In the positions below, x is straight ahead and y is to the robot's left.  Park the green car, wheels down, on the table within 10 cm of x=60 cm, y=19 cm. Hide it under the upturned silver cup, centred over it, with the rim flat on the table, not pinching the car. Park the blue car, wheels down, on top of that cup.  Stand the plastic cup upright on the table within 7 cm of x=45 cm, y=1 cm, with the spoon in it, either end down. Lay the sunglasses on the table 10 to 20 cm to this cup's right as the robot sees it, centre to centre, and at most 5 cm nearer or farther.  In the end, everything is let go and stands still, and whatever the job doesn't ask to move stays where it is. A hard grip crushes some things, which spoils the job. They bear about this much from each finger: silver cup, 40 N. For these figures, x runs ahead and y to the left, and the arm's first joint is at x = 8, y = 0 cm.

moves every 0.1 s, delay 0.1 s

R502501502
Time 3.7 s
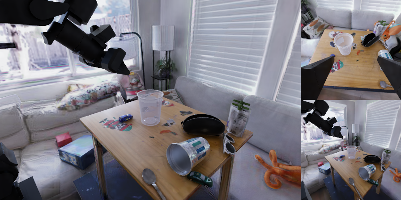C523 R477533382558564551567498426086

R509504509499501502500
R518509518498502505500
R526514524498503507500
R531522529498504509500
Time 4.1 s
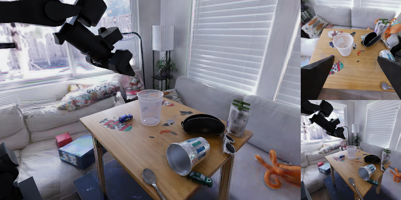C523 R483537388555568548566500424086

R535528534497505509500
R536534535497505509500
R535538534497505509500
R531540530497505508500
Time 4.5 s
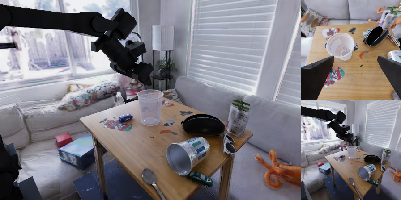C523 R497551401549577541560505420086

R526538524497505507500
R519531518498503505500
R512519511499502503500
R504507505
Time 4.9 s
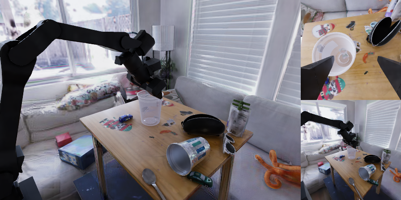C523 R505565408544582536555506417086

R500500502
hold
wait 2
R502505502500500500494
R503511504500500500494
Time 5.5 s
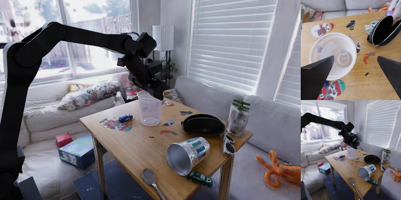C523 R506565409544582536555507417081

R502508503500500500488
R502508503500500500488
R503508503500500500488
R503509502500500500488
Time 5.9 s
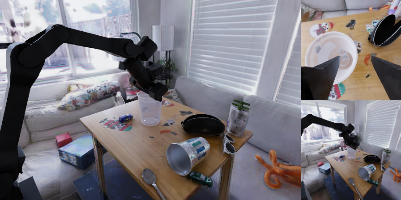C523 R507569410544582536555507417064

R503509502500500500488
R503508503500500500493
R502508503500500500491
R502506502
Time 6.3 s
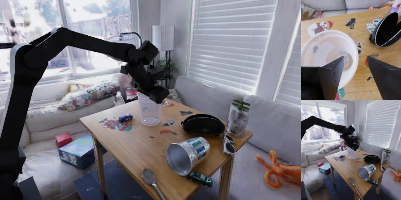C523 R507572411544582536555507417035

R502505502500500500505
R502505502
R501503501
R501502501500500500494
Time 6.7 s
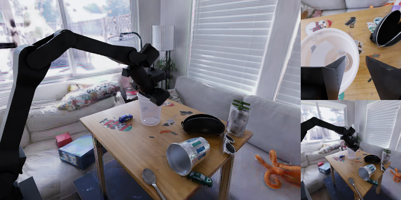C523 R508574412544582536555507417039

R500501501500500500494
R500500500500500500488
R500500500500500500488
R500500500500500500488
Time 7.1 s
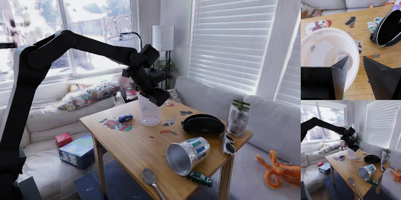C523 R508575412544583536555507417014

R500500500500500500492
R500500500500500500490
R500500500500500500496
hold
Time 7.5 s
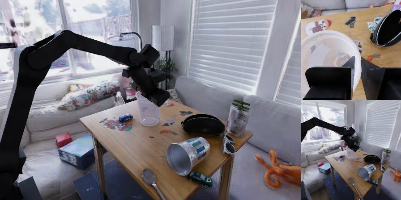C523 R508575412544583536555507417004

hold
R500494500500500500504
R500488500
R500486500
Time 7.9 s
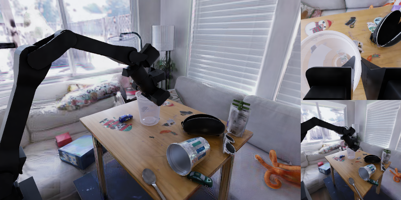C523 R508573412544583536555507417004

R500486500
R500491500
R500497500
hold
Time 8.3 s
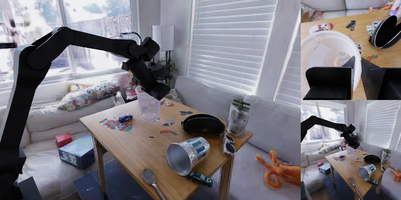C523 R508569412544582536555507417004

hold
R500500494500499500500
R498500478499495500500
R496500458498491501500
R490499443498486501500
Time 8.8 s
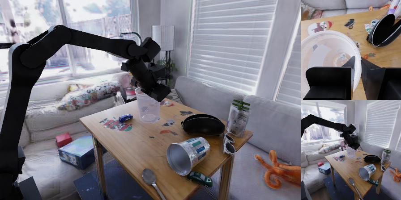C523 R507569403541583537560506420004

R483500438499484501500
R477503438500484500500
R475503447502486499500
R476503460502488498500
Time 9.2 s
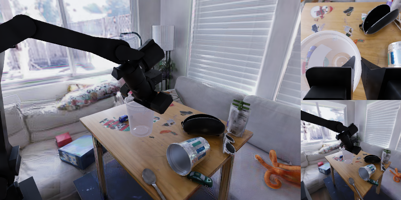C523 R499569379532583545575507434004

R483502476502493498500
R493500491501497499500
R498500499
hold
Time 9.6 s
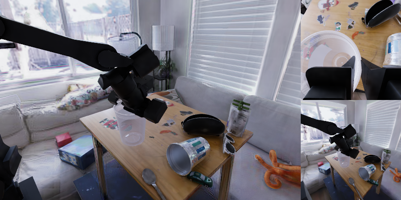C523 R495569374531582549579507439004

hold
hold
R500505500
R500510500
R499513501
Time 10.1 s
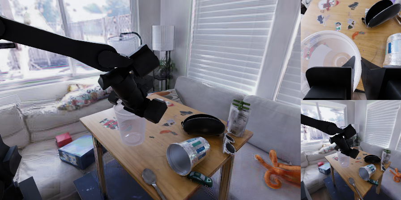C523 R495570374531582549579507439004

R499512501499499501500
R499509501
R500508500
R500504500
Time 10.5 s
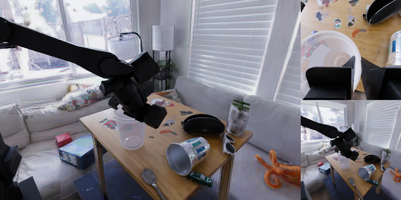C523 R495574374529582549579507439004

hold
R500500500500500499537
R500500501500500499537
R500500501500500500527
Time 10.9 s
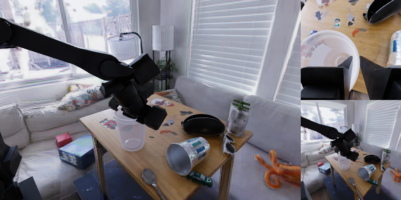C523 R495575374530582549579507439035

R500500500500500500505
hold
hold
hold
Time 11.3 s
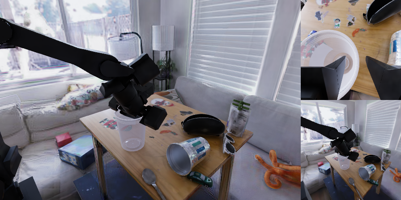C523 R495575374530582549579507439039

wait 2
R500494500500500500494
R500488500500500500494
R500484500500500500495
R500484500
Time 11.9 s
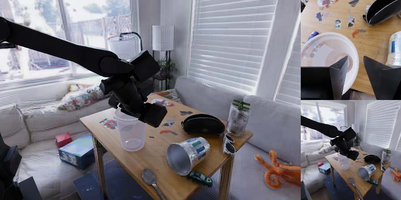C523 R495571374530582549579507439033

R500484500
R500485500
R500485500
R500485499
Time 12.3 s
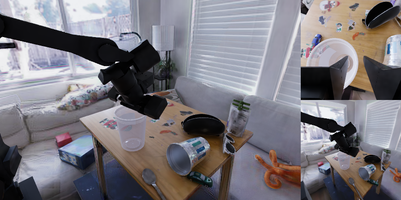C523 R495565374530582549579507439030

R501484500
R500484500
R500490500
R501497499
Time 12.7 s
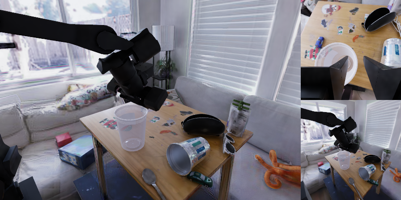C523 R495559374530582549579507439030

R500500500
hold
R502501498500502501500
R507504493500506505500
R513509486501512510500
R520514477501520515500
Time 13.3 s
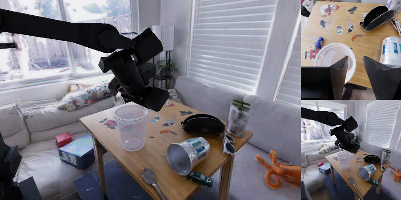C523 R498561371528584546574512434030

R524517471501526519500
R525521465501531522500
R526524458501534524500
R525528452502538526500
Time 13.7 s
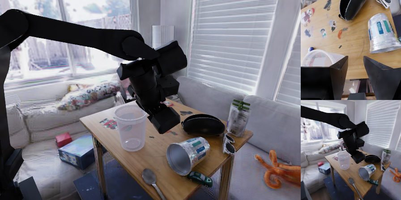C523 R508569357520591537535529411030

R522529448502540527500
R519530446502541527500
R514530446501541526500
R509529446501540525500
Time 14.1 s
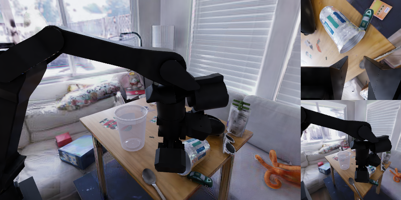C523 R515582335505595532471532410030

R505528449501538524500
R501526453501534522500
R499522459501530519500
R497518467500525515500
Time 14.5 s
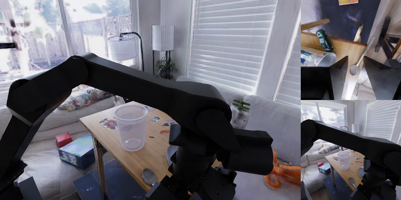C523 R516592316491594533425516436030

R497514476500518511500
R498508487500510507500
R499503495500504503500
hold
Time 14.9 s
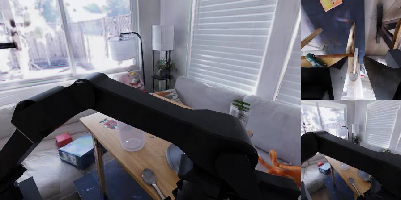C523 R515596309487593535414506450030

hold
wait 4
R499506502501500504500
R498510503501501508500
R498513505501500508500
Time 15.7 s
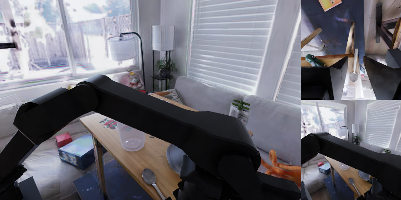C523 R515598310483592536413503450030

R497513505501500506500
R498513504501500503500
R498513503
R499508502
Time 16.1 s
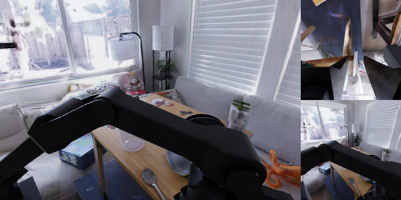C523 R514603312478590536413499450030

R499506501
R499506502
R499505502500500500494
R500501501500500500494
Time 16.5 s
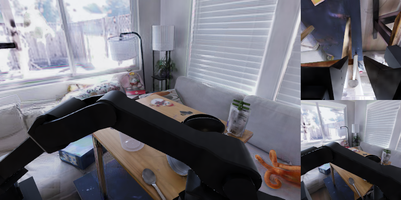C523 R513606312478591536413499450025

R501499500500500500488
R500499500500500500488
R500500500500500500491
R500501500500500500495
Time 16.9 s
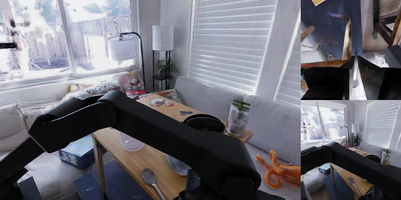C523 R513605312478590536413499450007

R500499500500500500495
hold
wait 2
R500495500500500499504
R500488500
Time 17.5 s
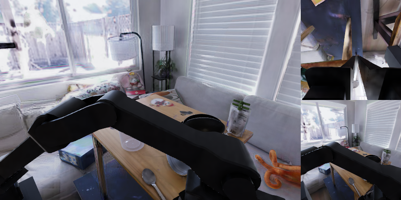C523 R513605312478591536413499450005

R500485501500500497500
R501484500499500497500
R500486500500500497500
R501485501
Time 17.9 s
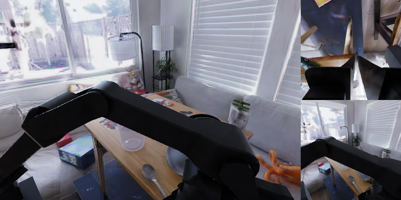C523 R514599312481592536413502451005

R499491500
R500497501
hold
hold
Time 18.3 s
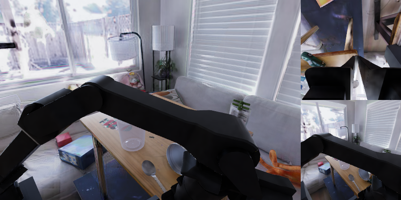C523 R513597312482592536413502451005

hold
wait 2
R502496504499496497500
R508484515496487491500
R514469531493475483500
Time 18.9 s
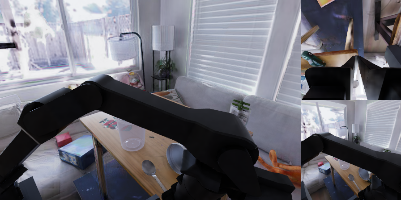C523 R514595314483593534416505446005

R518451548490464476500
R516438561488457471500
R509426570487453467500
R499420574487452465500
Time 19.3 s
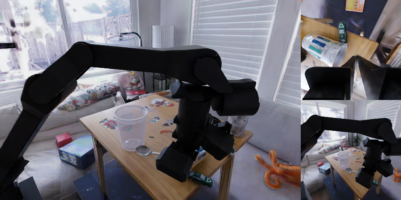C523 R521571337507598516464517408005

R490417573488454466500
R480420566489459468500
R476429553490466471500
R477445538493475478500
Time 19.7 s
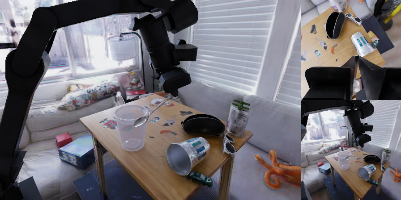C523 R515539365541590517528505404005

R484466522496485487500
R493487508498494495500
R499498501
hold
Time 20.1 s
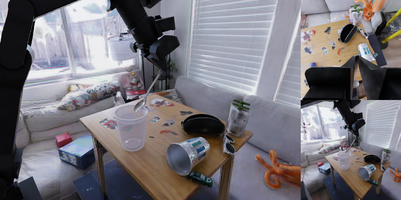C523 R511531371549585520541497409005

hold
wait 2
R497502505
R495505509
R493506512
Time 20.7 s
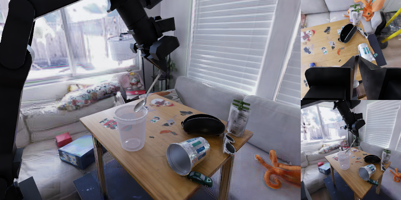C523 R510532372549585519541497409005

R493506512
R494505511
R494506511
R493506512
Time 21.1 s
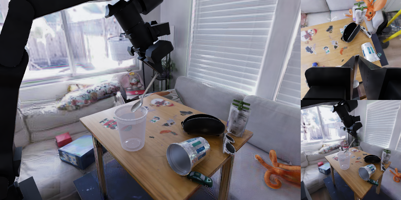C523 R508534377549585519541497409005

R493505512501500500500
R493505512
R494506512
R494507512
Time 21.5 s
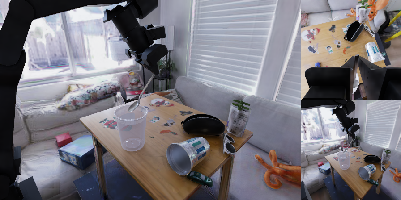C523 R505537382549585520541498409004

R494507512
R493507510
R492508510501500499500
R492510506502500498500
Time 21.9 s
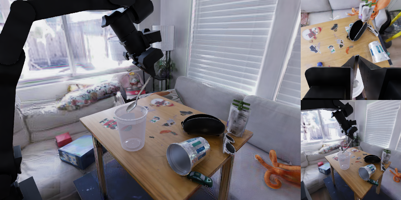C523 R502540386549585520541498409004

R492511504502500497500
R492513501502500496500
R493513498502500495500
R496507498502500496500
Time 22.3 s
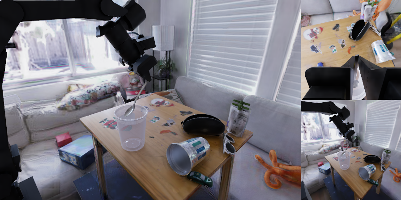C523 R499544387553581523541498409004

R496507498502500496500
R495508497502501495500
R496507498501500497500
R496507499502500497500
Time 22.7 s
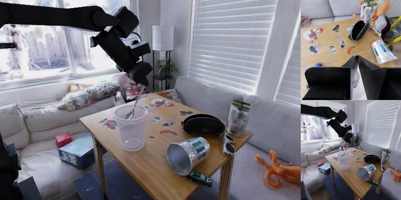C523 R498547387557578524541498409004

R495510497502500496500
R497509498501500497500
R497508498501500497500
R495511498502500497500
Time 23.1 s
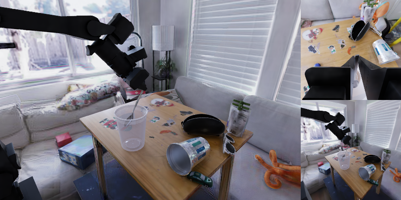C523 R496550386561575526541499409004

R497508498
R497508499501500497500
R496510498501500496500
R497509498
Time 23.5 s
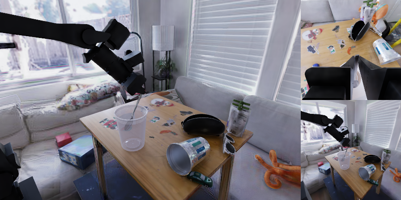C523 R495554385564572527541498409004

R497509499501500498500
R497511498
R497509499
R497508499501500498500
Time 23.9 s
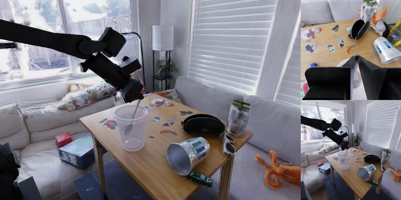C523 R493558384565571528541498409004

R498511498501500497500
R498509499
R497509499501500498500
R497510499502500497500
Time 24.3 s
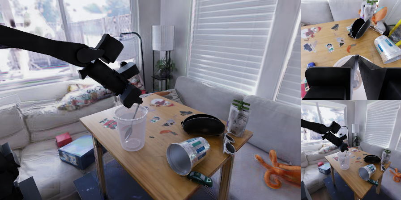C523 R493561384567568529541498409004

R497510499
R498509499
R498510498501500498500
R498512498
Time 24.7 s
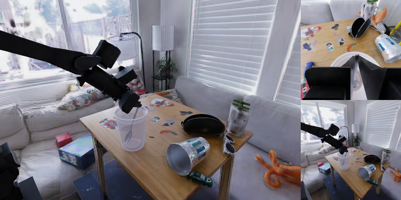C523 R492565383569566530541499409004

R499511499
R500506499
R499503500
R499502500500500500526
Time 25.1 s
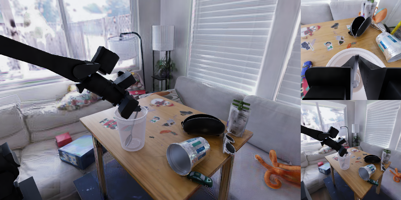C523 R491568383570565530541499409004

R499501500499500500526
R499501500499500500519
hold
hold
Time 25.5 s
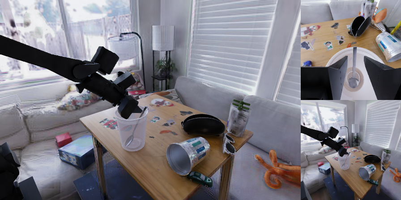C523 R491568383570565530541499409031

hold
hold
hold
R500494500500500500512
R500488500500500500512
